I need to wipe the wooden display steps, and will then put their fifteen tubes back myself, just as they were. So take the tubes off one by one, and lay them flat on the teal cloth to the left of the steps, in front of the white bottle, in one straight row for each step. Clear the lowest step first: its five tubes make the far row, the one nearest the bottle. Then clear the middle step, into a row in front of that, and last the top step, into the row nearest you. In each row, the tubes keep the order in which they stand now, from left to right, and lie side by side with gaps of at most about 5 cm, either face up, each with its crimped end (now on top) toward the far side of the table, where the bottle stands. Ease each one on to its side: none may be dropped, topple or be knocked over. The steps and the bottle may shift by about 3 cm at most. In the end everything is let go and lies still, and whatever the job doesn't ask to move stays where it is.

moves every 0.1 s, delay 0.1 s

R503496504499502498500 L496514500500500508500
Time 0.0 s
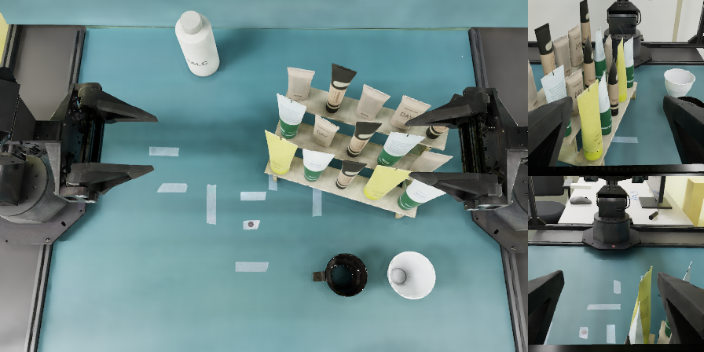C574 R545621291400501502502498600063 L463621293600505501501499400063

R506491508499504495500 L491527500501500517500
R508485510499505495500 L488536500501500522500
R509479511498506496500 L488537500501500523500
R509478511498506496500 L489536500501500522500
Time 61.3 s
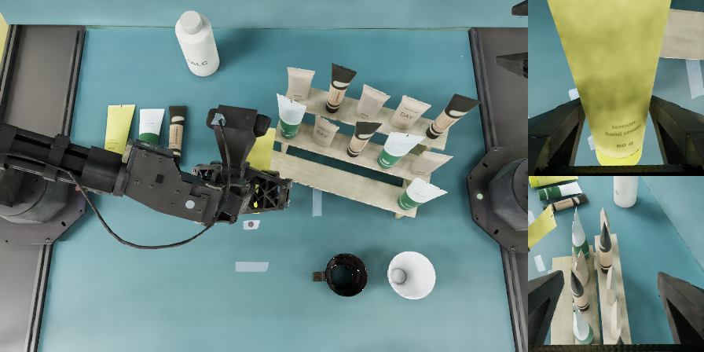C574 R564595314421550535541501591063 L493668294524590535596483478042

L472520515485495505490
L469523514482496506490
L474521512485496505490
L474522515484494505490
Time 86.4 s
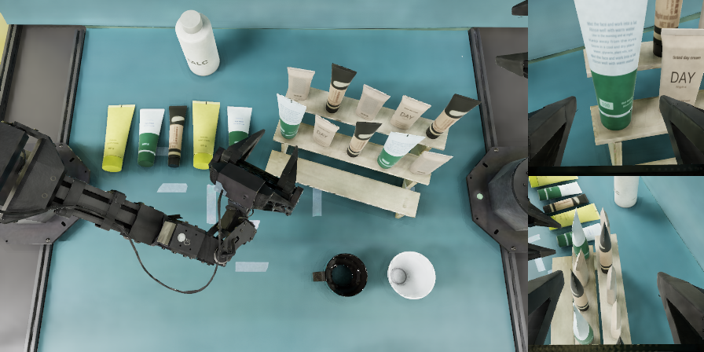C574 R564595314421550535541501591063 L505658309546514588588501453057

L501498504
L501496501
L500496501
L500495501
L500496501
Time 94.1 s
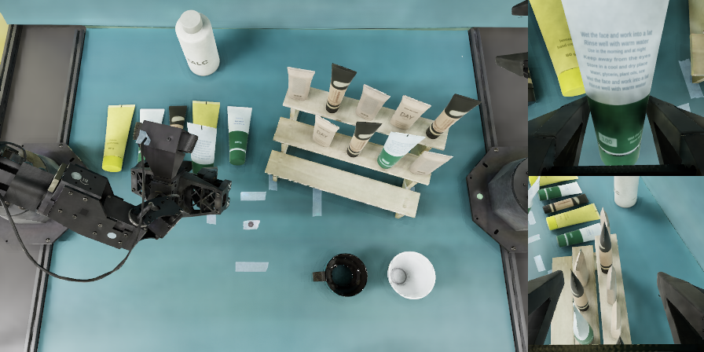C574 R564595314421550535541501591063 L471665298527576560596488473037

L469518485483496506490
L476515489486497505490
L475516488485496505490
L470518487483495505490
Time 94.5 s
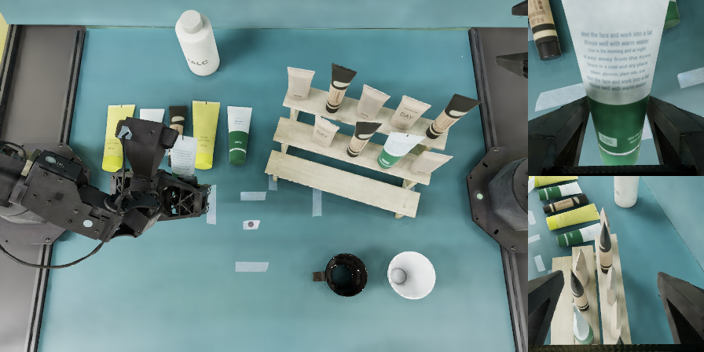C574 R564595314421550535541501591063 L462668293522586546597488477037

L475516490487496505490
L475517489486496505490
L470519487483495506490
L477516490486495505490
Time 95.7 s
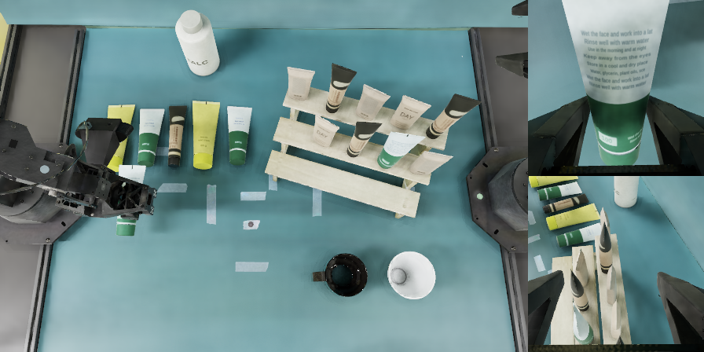C574 R564595314421550535541501591063 L433681282506600494599493493037

L479521490486494506490
L486515493491494505490
L491515496494495504490
L494517496495496504490
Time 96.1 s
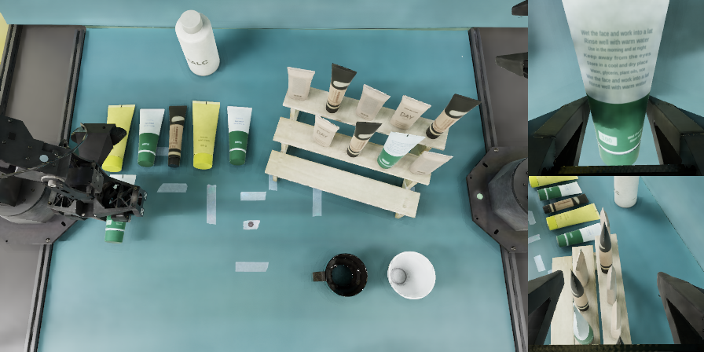C574 R564595314421550535541501591063 L428685280504599484600496496037

L494518498496496504490
L495517498496496504490
L495516498497497503490
L496514499497497503490
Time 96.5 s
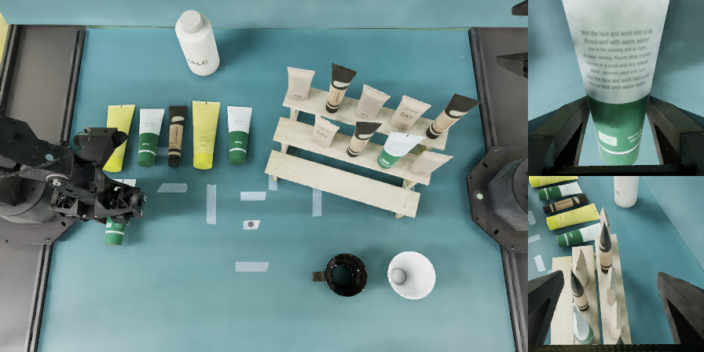C574 R564595314421550535541501591063 L427689279503598479600496496037

L495514499497497504490
L495514499497496504490
L495513499498496504490
L496510499499496504490
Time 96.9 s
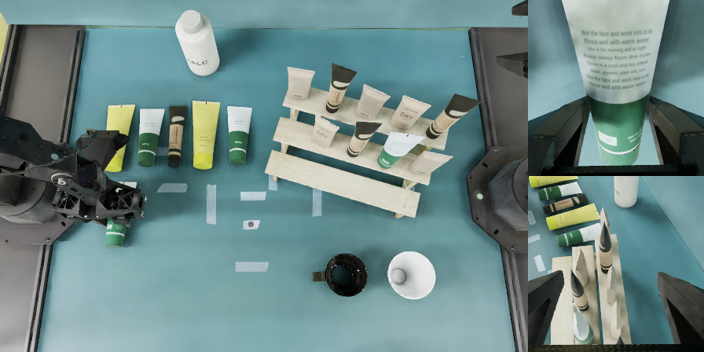C574 R564595314421550535541501591063 L426692278503597477600496496037

L496508500499497504490
L497506500499497503490
L497506500499497503490
L497506500499497503490
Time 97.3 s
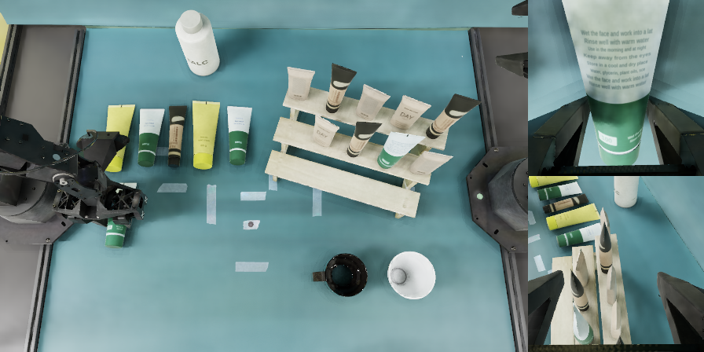C574 R564595314421550535541501591063 L426693278502597476600497497037

L497506500499497504490
L498504500500498503490
L498503501
hold
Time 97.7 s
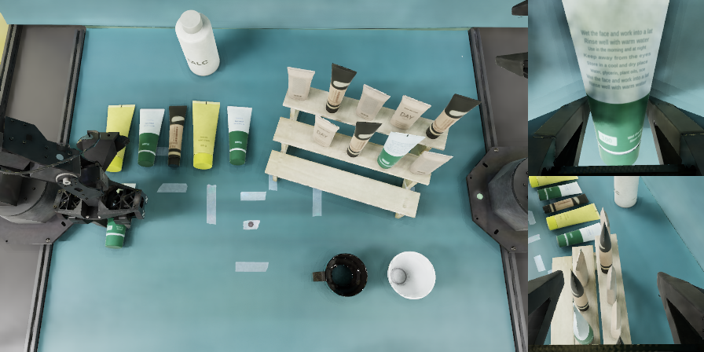C574 R564595314421550535541501591063 L425694278501597476600499499037

hold
hold
hold
L500500500500499500520
L500500500500499500520
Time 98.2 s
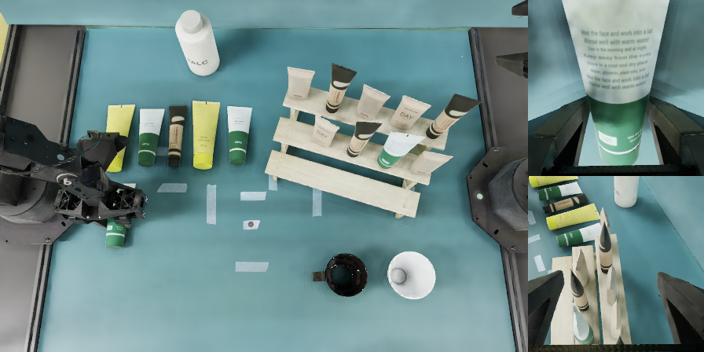C574 R564595314421550535541501591063 L425694278500597476600500499039

L501500500500500500515
hold
hold
hold
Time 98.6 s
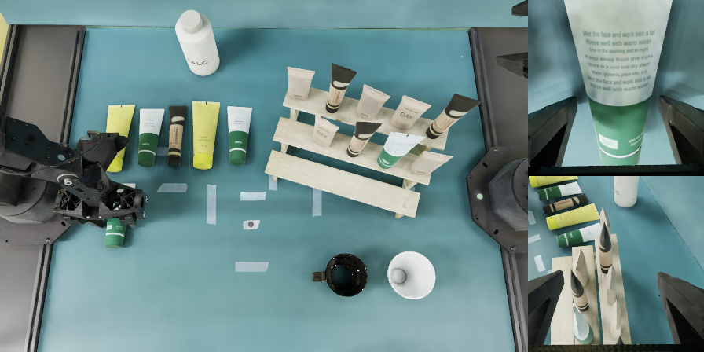C574 R564595314421550535541501591063 L425694278500597476600500500056

hold
L504492500
L507485501
L511472505504501498500
L513462509509502496500
L523464510514505495500
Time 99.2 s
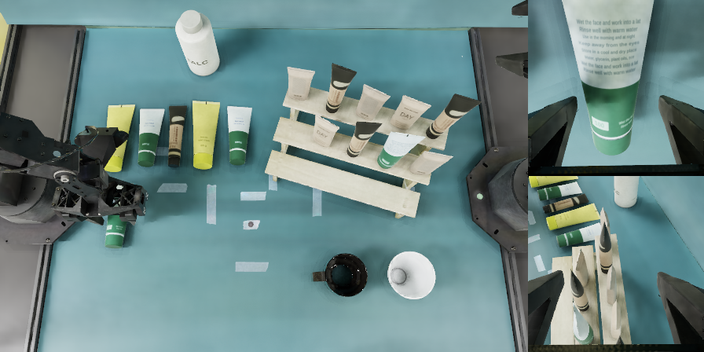C574 R564595314421550535541501591063 L427688280500598479600500501056

L531471509518507494500
L525482505513506495500
L528485505514507495500
L534485508517506495500
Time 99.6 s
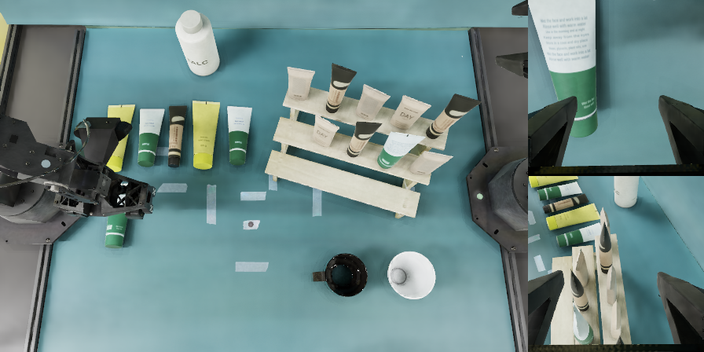C574 R564595314421550535541501591063 L435680282505600496600495495056

L528488504513505496500
L530487504514506495500
L535486507516506494500
L528488504513506495500
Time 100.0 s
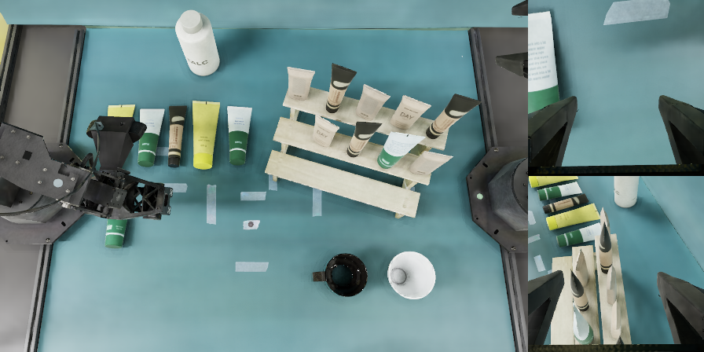C574 R564595314421550535541501591063 L445676285510599513599492490056

L530487504514506495500
L536486506516506494500
L529487504513505495500
L531487505514505495500
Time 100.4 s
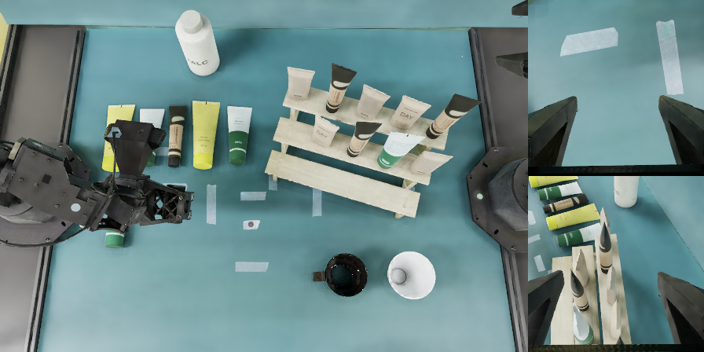C574 R564595314421550535541501591063 L455673287515594529598490483056

L536485506517506494500
L529487503513505494500
L531486503514505494500
L537485506516506494500
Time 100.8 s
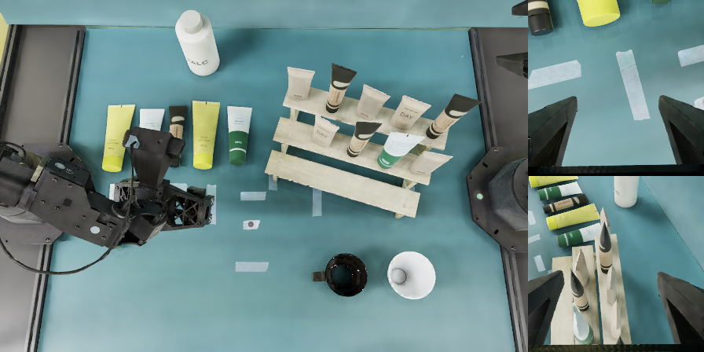C574 R564595314421550535541501591063 L464671289521587544597489477056

L530486504513505495500
L532485504514505494500
L537483505517506493500
L530485503513505494500
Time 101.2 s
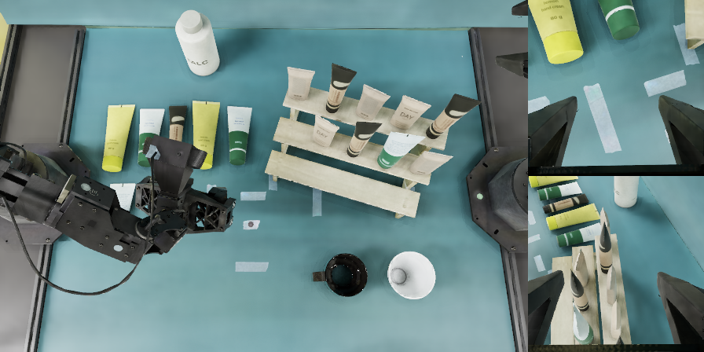C574 R564595314421550535541501591063 L474668292527578557595489470056

L531485504514505494500
L536483505517506493500
L530484503513505494500
L532484503514505494500
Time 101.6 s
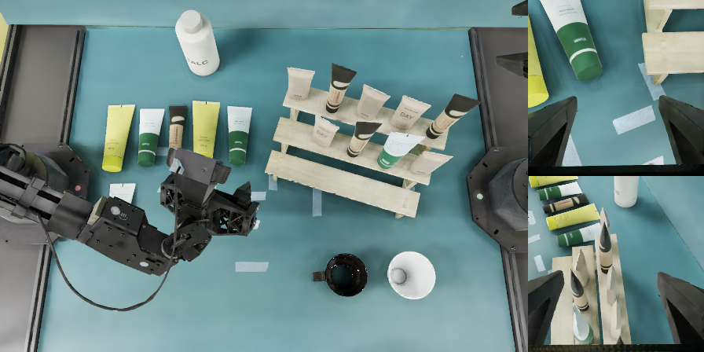C574 R564595314421550535541501591063 L486666294534564569592491462056

L537483505517506493500
L530484503513505493500
L531483504514505493500
L536481507516505492500
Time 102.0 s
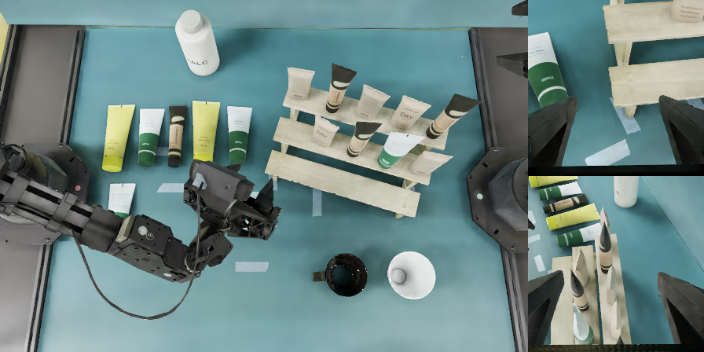C574 R564595314421550535541501591063 L496664296541550576589494456056

L529483507513504494500
L530482508514504493500
L533482509515504493500
L529483507513504493500
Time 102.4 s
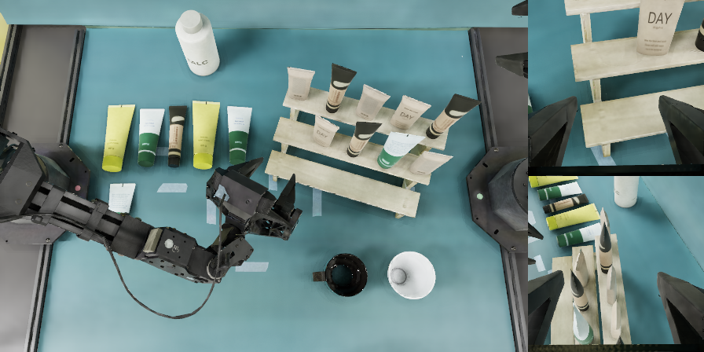C574 R564595314421550535541501591063 L505663298547536581587498451056

L525483509512503493500
L522484509512503493500
L520485508511503493500
L517484506509503493500
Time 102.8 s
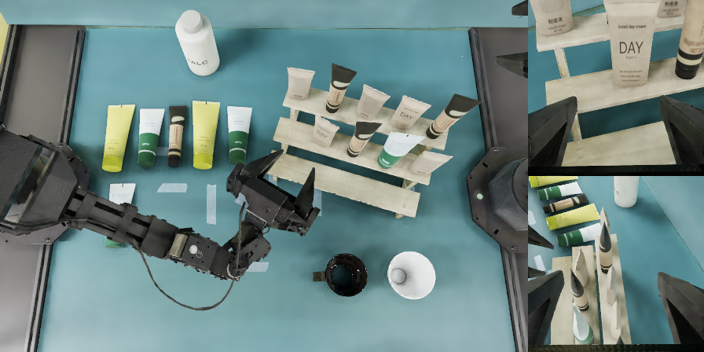C574 R564595314421550535541501591063 L513663301551522583585502447056

L512484503506502494500
L509485504504501495500
L507486505502501496500
L507487506501500496500
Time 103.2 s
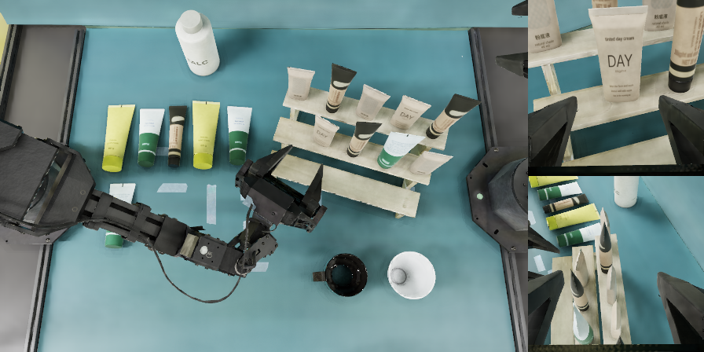C574 R564595314421550535541501591063 L516663303553516583584503446056

L507488507500500496500
L508488506500500496500
L506487504500500496500
L505486502500500496500
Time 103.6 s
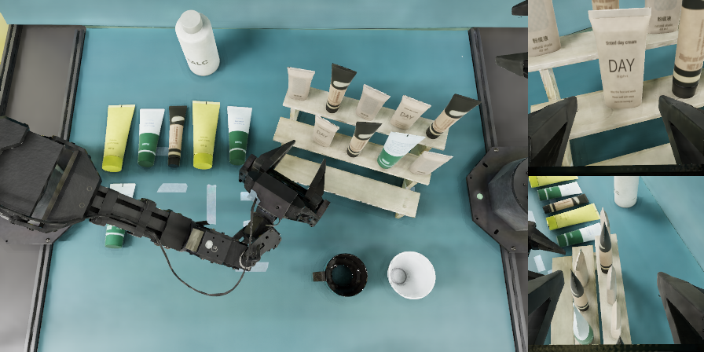C574 R564595314421550535541501591063 L517664305553515584584504446056

L504485500500501496500
L504485499500501496500
L503485499500500496500
L503485500500500497500
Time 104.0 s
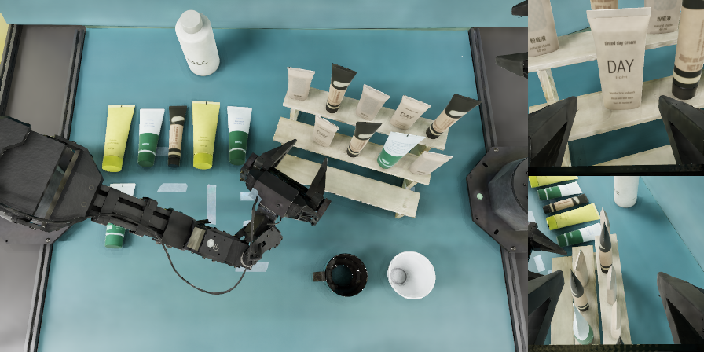C574 R564595314421550535541501591063 L518664305553515583584503446056

L502485500500500497500
L502488499
L501490500
L501493500
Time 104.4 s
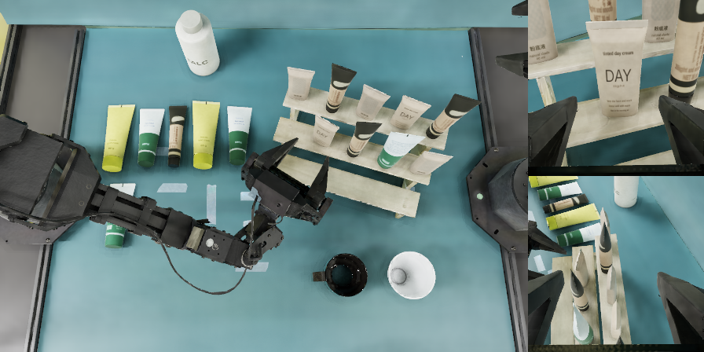C574 R564595314421550535541501591063 L518662305554514583584501446056

L500497500
hold
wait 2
L504504508
L508508514501499500500
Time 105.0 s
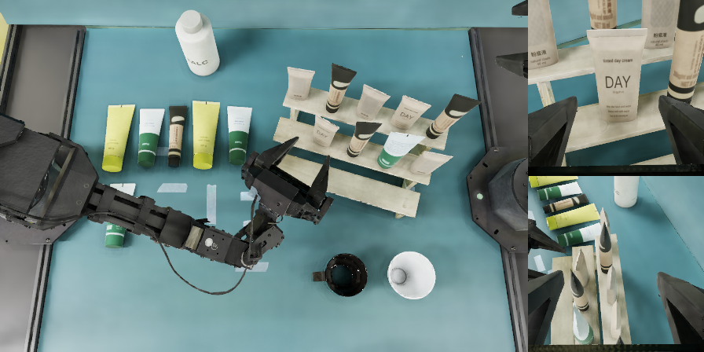C574 R564595314421550535541501591063 L519660305554514583584501446056

L509510516
L508515514
L508515510
L507514507
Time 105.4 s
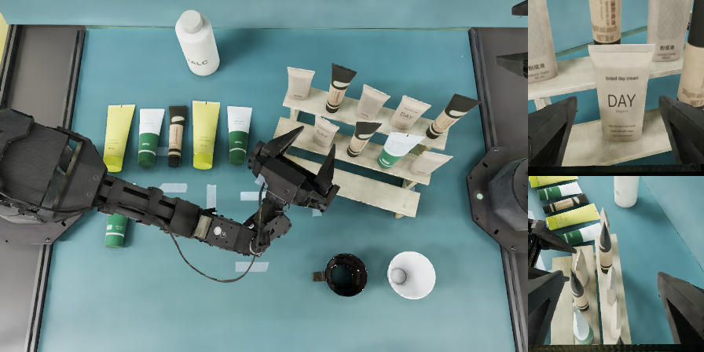C574 R564595314421550535541501591063 L521660311553512584585500447056

L505513505
L505513505
L505513505
L506512505
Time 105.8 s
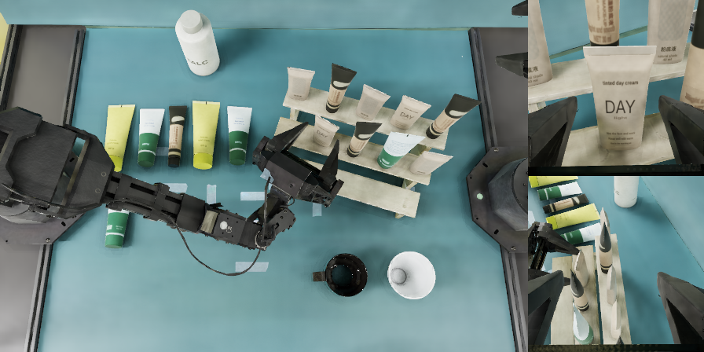C574 R564595314421550535541501591063 L523662313553512584585500447056

L506512506
L504511503
L502511501
L501510500
